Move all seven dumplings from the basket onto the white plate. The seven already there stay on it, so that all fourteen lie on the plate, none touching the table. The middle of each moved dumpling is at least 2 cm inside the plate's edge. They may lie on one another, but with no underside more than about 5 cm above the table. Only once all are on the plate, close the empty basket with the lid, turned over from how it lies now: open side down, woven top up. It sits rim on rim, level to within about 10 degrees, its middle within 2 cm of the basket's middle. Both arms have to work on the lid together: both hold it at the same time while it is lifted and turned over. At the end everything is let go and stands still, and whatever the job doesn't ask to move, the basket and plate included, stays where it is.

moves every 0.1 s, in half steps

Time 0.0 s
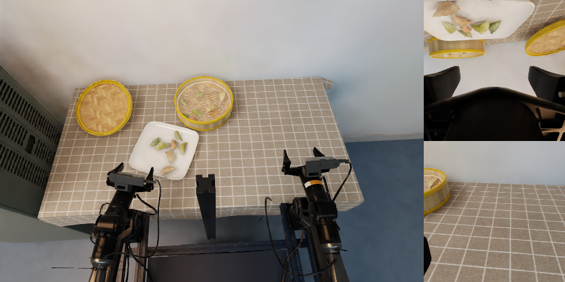C561 R573690345496525597600497505100 L431697334509537592401491513100

L511452513494504504495
L520404525486510505495
L531370548484514507493
L536366564482516505495
L543386583480518505493
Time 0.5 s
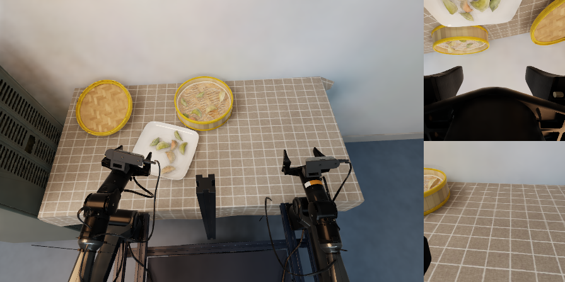C561 R573690345496525597600497505100 L435676343513547588403487521090

L546398593478518505495
L551416608480520505493
L555428616480520505495
L558448624480520503493
L560460628482520503495
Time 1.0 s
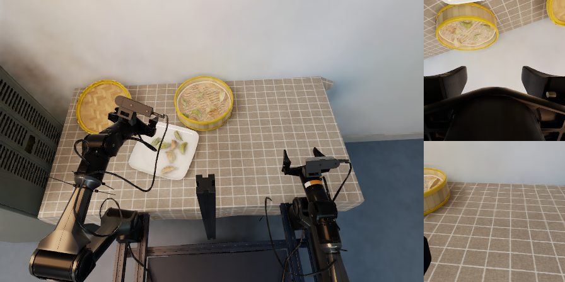C561 R573690345496525597600497505100 L444659367520560578407487535078

L562480630482520503493
L566496631482522503495
L568512629484522503493
L570524627484522503495
L570542621484522503494
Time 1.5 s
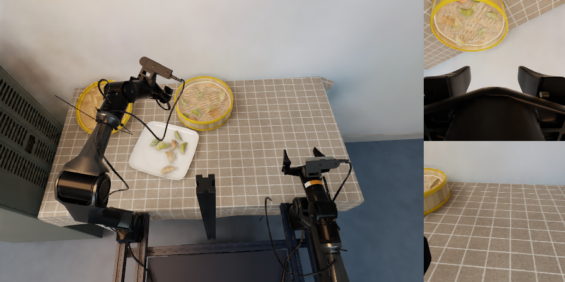C561 R573690345496525597600497505100 L456662397527570566413488549067

L569554617484522501500
L569568607484522501494
L570576601484522501495
L570588589486522501494
L571596581486522501500
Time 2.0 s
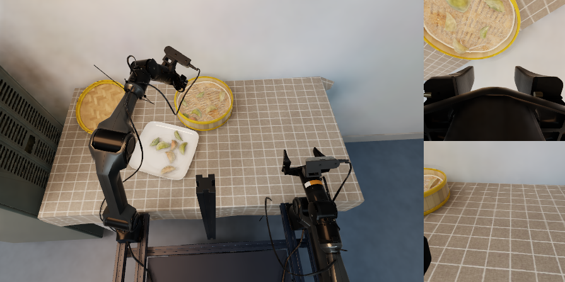C561 R573690345496525597600497505100 L467679420533578554421492561058

L568606571486522499494
L566612560486522499495
L565620548488522499494
L564624538488522499500
L547580519492514499500
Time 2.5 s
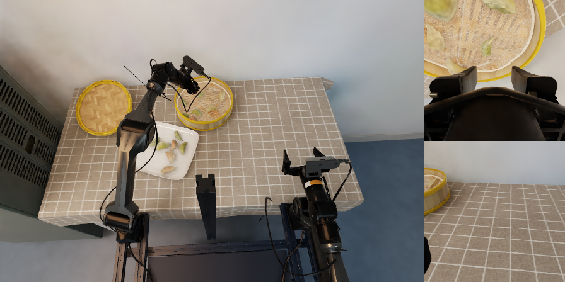C561 R573690345496525597600497505100 L478706433538583541430497572049

L530534504494508498500
L520496497
L516482497
L514486495
L514490495
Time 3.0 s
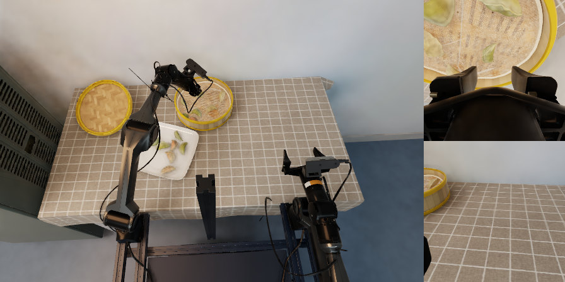C561 R573690345496525597600497505100 L479709433539583539432497573049

L512492495
L508492497
L504496498
L502496500
L500496500
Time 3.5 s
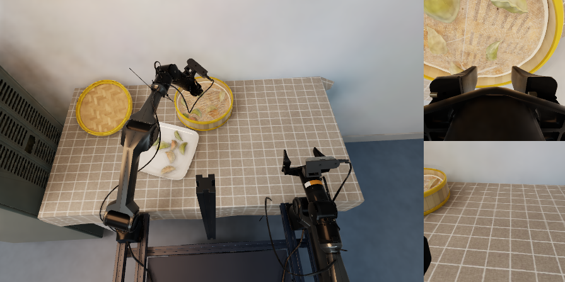C561 R573690345496525597600497505100 L481708433540583539432499573049

hold
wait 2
L504522502
L510546505
L511558509
L513564513
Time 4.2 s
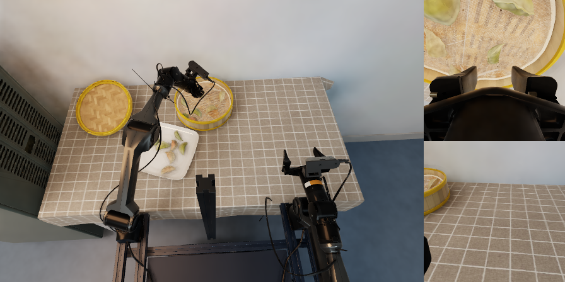C561 R573690345496525597600497505100 L482713433541583539432499573049

L511568515
L511568517
L507544514
L503522512
L501506510
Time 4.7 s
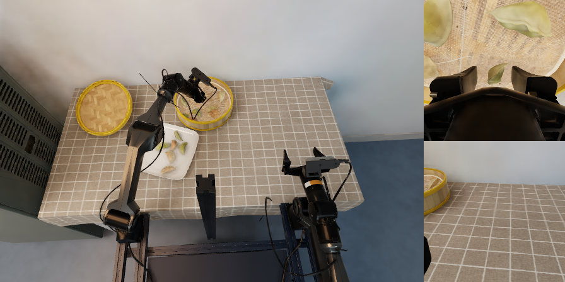C561 R573690345496525597600497505100 L484722434540584537432500573049

L499502510
L499504508
L499506508
L500506506
L500506502
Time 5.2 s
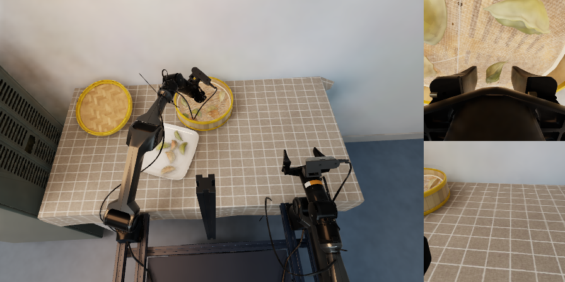C561 R573690345496525597600497505100 L484722435540583539432499573049

hold
hold
hold
L500502498498498500495
L500502498498498500495
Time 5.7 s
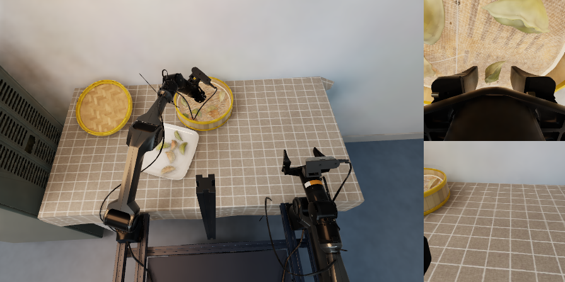C561 R573690345496525597600497505100 L484722435540583539432499573046

L500502498498500500492
L498502498498500500492
L498500500498498500492
L498500500498498500492
L498500500500500500492
